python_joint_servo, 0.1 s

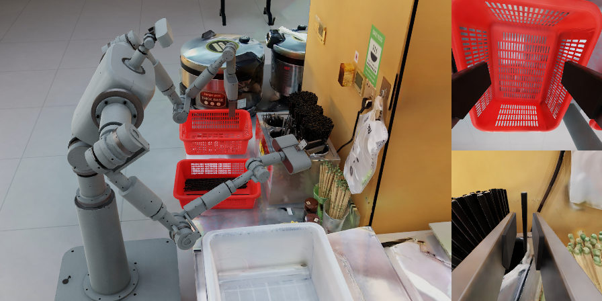R joints 159 -91 -110 -75 11 21 20, 737 -65 283, 94 35 -4, 31 -88 -36, 18. L joints -151 -89 101 -114 -10 140 -17, 456 412 197, 0 -1 -100, 0 -100 1, 88. Camera 168 -1551 1320, 11 82 -56, 99 -13 0
right.servo_j([2.778, -1.586, -1.911, -1.306, 0.201, 0.361, 0.355])
right.gripper.move(0.018)
left.servo_j([-2.644, -1.560, 1.771, -1.991, -0.169, 2.448, -0.302])
left.gripper.move(0.088)

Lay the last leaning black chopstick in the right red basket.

right.servo_j([2.781, -1.594, -1.908, -1.290, 0.194, 0.353, 0.355])
